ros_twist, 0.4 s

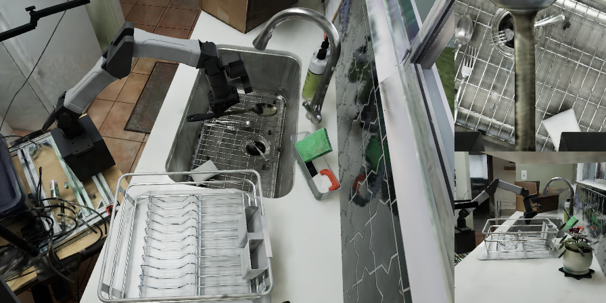R 445 -214 268, 21 -12 -97, -43 -90 2, 15. Camera 36 -862 1093, 34 48 -81, 82 -57 0

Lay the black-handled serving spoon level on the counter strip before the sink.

twist: {linear: {x: -0.075, y: 0.063, z: 0.028}, angular: {x: 0.02, y: 0.00, z: 0.74}}
gripper: {position: 0.000}
